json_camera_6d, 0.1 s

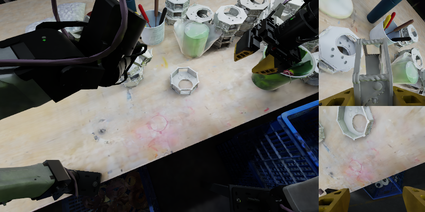R 230 -113 388, -36 32 88, 88 43 20, 59. L -92 -151 404, 0 -50 86, 60 -69 -40, 36. Camera 554, -3 -41 -91
{"right": {"position": [0.230, -0.113, 0.388], "rotation": [0.315, -0.841, 0.439, 0.879, 0.433, 0.199], "gripper": 0.059}, "left": {"position": [-0.092, -0.151, 0.404], "rotation": [-0.797, -0.523, -0.303, 0.604, -0.689, -0.401], "gripper": 0.036}}

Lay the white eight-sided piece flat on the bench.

{"right": {"position": [0.194, -0.120, 0.405], "rotation": [0.320, -0.787, 0.527, 0.825, 0.505, 0.253], "gripper": 0.058}, "left": {"position": [-0.045, -0.148, 0.406], "rotation": [-0.797, -0.489, -0.355, 0.600, -0.574, -0.557], "gripper": 0.000}}
